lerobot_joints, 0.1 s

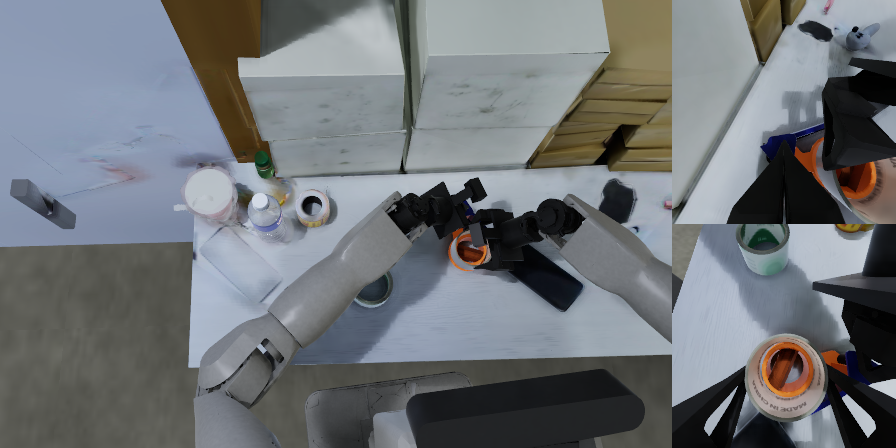R joints -13 -56 41 105 -4 -19 58, 433 -185 68, -1 57 -82, 100 2 0, 83. L joints 31 19 -61 -86 16 36 29, 521 -177 68, 17 -71 -68, -97 -24 1, 0. Camera 187 141 1253, 27 -3 -96, -13 -99 0
{"right_j1.pos": -13.1, "right_j2.pos": -56.0, "right_j3.pos": 41.3, "right_j4.pos": 104.6, "right_j5.pos": -4.2, "right_j6.pos": -19.0, "right_j7.pos": 58.3, "right_grip.pos": 92, "left_j1.pos": 31.0, "left_j2.pos": 19.0, "left_j3.pos": -61.2, "left_j4.pos": -85.7, "left_j5.pos": 16.4, "left_j6.pos": 36.3, "left_j7.pos": 28.7, "left_grip.pos": 0}

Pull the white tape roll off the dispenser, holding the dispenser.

{"right_j1.pos": -13.1, "right_j2.pos": -59.3, "right_j3.pos": 39.1, "right_j4.pos": 105.9, "right_j5.pos": -7.3, "right_j6.pos": -18.1, "right_j7.pos": 60.1, "right_grip.pos": 78, "left_j1.pos": 31.1, "left_j2.pos": 19.0, "left_j3.pos": -61.5, "left_j4.pos": -85.5, "left_j5.pos": 16.1, "left_j6.pos": 37.3, "left_j7.pos": 28.4, "left_grip.pos": 0}
